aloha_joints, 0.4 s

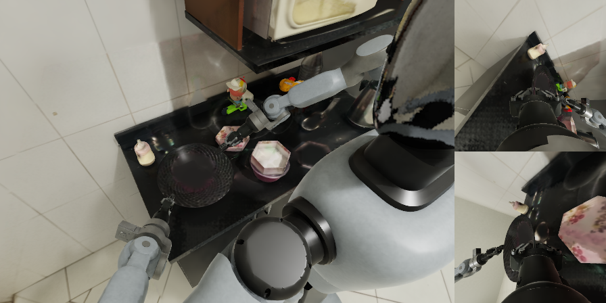R joints -158 -54 85 89 138 -19 -15, 491 38 69, 13 83 -55, 27 -56 -78, 9. L joints 150 -17 -68 -122 -127 3 4, 391 276 76, 72 -45 -53, 23 -56 79, 11. Camera -54 318 811, 55 -33 -77, -52 -86 0
[2.614, -0.300, -1.195, -2.127, -2.222, 0.050, 0.061, 0.11, -2.763, -0.939, 1.476, 1.549, 2.407, -0.339, -0.264, 0.08]

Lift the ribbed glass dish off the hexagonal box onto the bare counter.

[2.617, -0.296, -1.187, -2.120, -2.220, 0.050, 0.064, 0.00, -2.738, -0.961, 1.431, 1.544, 2.433, -0.315, -0.291, 0.00]
